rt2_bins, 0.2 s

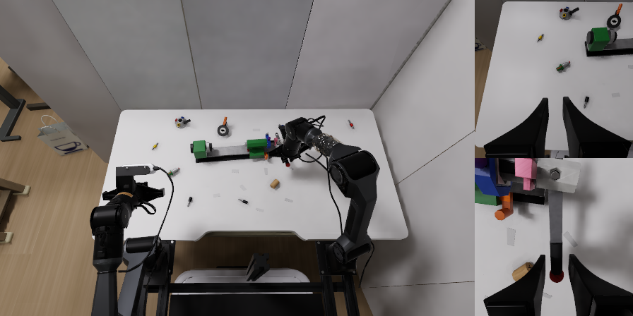R 350 -164 78, 0 -1 -100, 23 -97 1, 26. L 168 317 258, 64 3 -77, 5 -100 0, 16. Camera -126 32 1012, 46 0 -89, 0 -100 0

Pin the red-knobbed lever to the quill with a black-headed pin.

0 123 132 141 129 120 133 186 128 128 128 128 128 128 213
